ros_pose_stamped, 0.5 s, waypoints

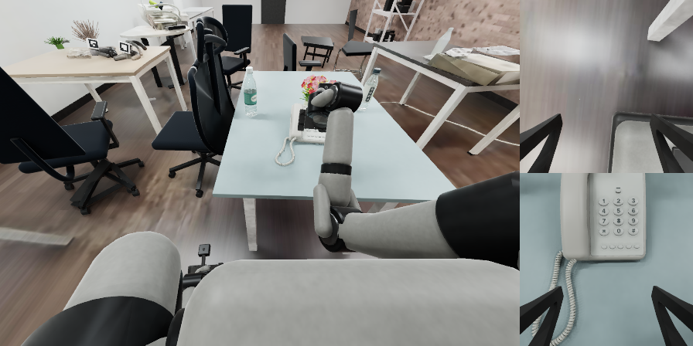R 627 -141 126, 67 -11 -73, -16 -99 0, 89. L 303 274 -368, 42 4 -91, 9 -100 0, 89. Base. Camera 63 58 478, 69 0 -72, 0 -100 0
right_pose: {position: {x: 0.6271, y: -0.1413, z: 0.1258}, orientation: {x: 0.928, y: -0.072, z: 0.363, w: 0.029}}
right_gripper: {position: 0.0891}
left_pose: {position: {x: 0.3034, y: 0.2735, z: -0.3681}, orientation: {x: -0.976, y: -0.042, z: -0.214, w: 0.010}}
left_gripper: {position: 0.0890}
base: {forward: 0.0000, left: 0.0000, turn_left: 0.000}

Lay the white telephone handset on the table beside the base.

right_pose: {position: {x: 0.6270, y: -0.1414, z: 0.1257}, orientation: {x: 0.928, y: -0.072, z: 0.364, w: 0.029}}
left_pose: {position: {x: 0.3032, y: 0.2735, z: -0.3682}, orientation: {x: -0.976, y: -0.042, z: -0.214, w: 0.010}}
base: {forward: 0.0258, left: 0.0042, turn_left: 0.000}
